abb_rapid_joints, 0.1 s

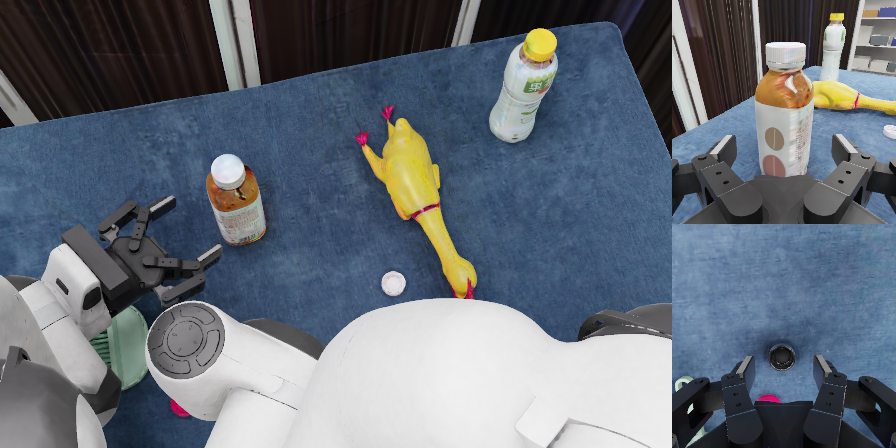R joints 21 19 23 -139 -18 155 103, 335 104 45, 0 -1 -100, -100 -3 0, 53. L joints -10 27 16 -137 -116 107 115, 556 126 103, 55 -79 -26, -82 -57 1, 85. Camera 153 3 1038, 37 -6 -93, -15 -99 0
T_ROB_R: MoveAbsJ [21.2,19.2,23.0,-138.9,-17.9,155.4,102.9], vmax, fine, tool0;
T_ROB_R: g_MoveTo 53.1;
T_ROB_L: MoveAbsJ [-10.3,26.9,16.3,-136.6,-116.3,107.1,115.1], vmax, fine, tool0;
T_ROB_L: g_MoveTo 84.9;

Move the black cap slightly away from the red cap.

T_ROB_R: MoveAbsJ [23.1,23.3,20.2,-137.7,-21.2,158.3,105.0], vmax, fine, tool0;
T_ROB_R: g_MoveTo 53.0;
